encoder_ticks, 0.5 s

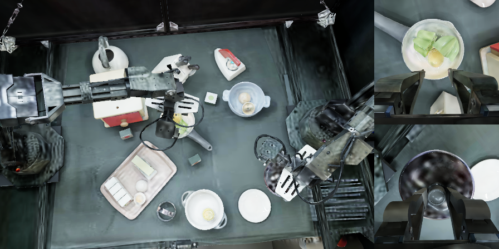R joints 42 -21 47 0 65 86, -146 -314 100, 1 -3 -100, -72 69 -3, 25. L joints 10 28 -10 0 72 113, 92 -6 75, -1 -1 -100, 23 97 -1, 36. Camera -191 -25 909, 27 -2 -96, -9 -100 -1
2524,1804,2578,2049,2793,3028,25,2165,2365,1933,2047,2862,3336,36

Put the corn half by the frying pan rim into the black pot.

2524,1804,2578,2049,2793,3028,0,2159,2390,1954,2046,2823,3328,37
